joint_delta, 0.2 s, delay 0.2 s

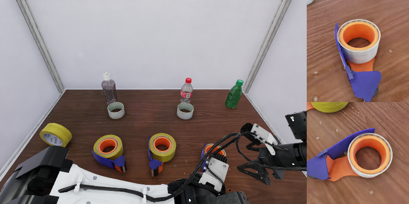R joints 17 44 33 -44 -21 -26, 187 -280 133, 41 50 -76, 77 -64 0, 92. L joints -88 134 105 -23 -46 -42, 139 -158 96, 74 -40 -54, -49 -87 -2, 34. Camera -80 6 575, 77 0 -63, 0 -100 0

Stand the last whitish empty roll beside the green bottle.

R514534494542509513501 L499499498500502503532
